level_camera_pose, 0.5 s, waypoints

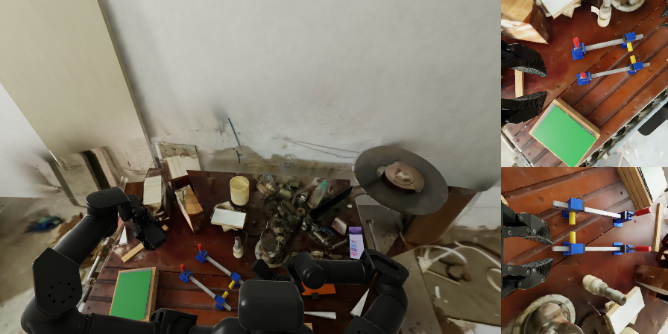R 18 1100 367, -47 81 36, 58 -3 82, 25. L -348 937 453, 5 100 -1, -72 3 -69, 27. Camera 1226, 1 74 68, 100 -1 0
R505775342453581536558497582025 L413734363505600499428503431027

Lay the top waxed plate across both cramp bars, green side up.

R513774341454581536558497581025 L413734363504600499428502430028
